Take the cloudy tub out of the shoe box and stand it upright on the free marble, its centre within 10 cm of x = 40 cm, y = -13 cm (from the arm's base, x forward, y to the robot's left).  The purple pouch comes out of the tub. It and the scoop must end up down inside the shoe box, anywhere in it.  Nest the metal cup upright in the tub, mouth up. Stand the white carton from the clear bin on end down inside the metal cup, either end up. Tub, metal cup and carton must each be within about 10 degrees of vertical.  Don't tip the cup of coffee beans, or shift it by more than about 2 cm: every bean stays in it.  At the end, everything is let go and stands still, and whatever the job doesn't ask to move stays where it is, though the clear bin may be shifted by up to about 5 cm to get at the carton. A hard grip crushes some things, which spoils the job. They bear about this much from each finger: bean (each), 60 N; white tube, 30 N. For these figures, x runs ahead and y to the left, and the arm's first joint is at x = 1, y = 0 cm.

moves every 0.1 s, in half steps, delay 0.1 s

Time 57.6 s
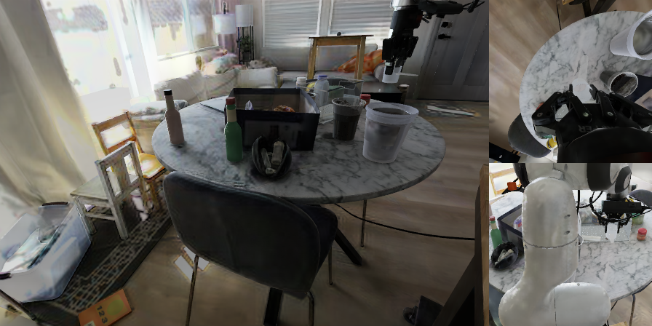C528 R616532456500600499414500449047e632415349

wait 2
R474500499501508498490
R450500493501518498490
R423498488501526498490
R408498486502532501490
R410496488502532501490
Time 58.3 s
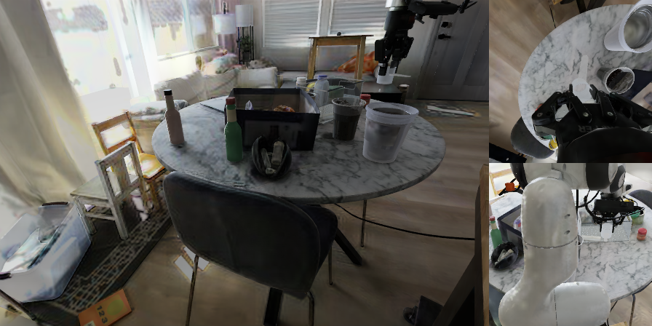C528 R609532454500600499410500457047e631415348

R411496489502534501490
R412494492501536498490
R415496494501534498490
R412496495501536498490
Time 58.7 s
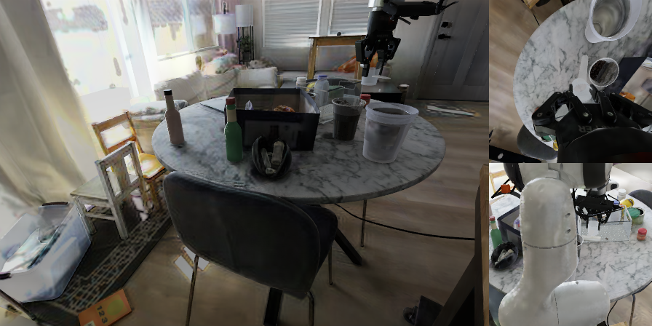C528 R595532450500600500404499473047e628415347

R410500496498536499490
R416502499498536499490
R413504499497536497490
R411508499497538497490
